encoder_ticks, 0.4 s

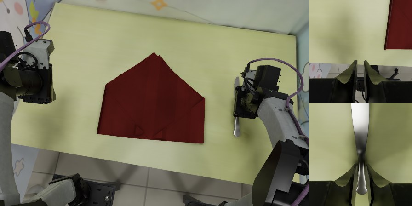R joints -6 107 65 -31 -2 -9, 357 -257 16, 31 1 -95, 6 -100 1, 16. L joints 25 78 77 -67 9 21, 253 324 197, 40 1 -92, 5 -100 1, 11. Camera 88 -3 802, 30 6 -95, 18 -98 0
1979,3260,2788,1698,2022,1947,16,2336,2935,2919,1290,2153,2282,11

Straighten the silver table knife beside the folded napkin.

1979,3263,2792,1697,2022,1947,40,2336,2935,2919,1290,2153,2282,40
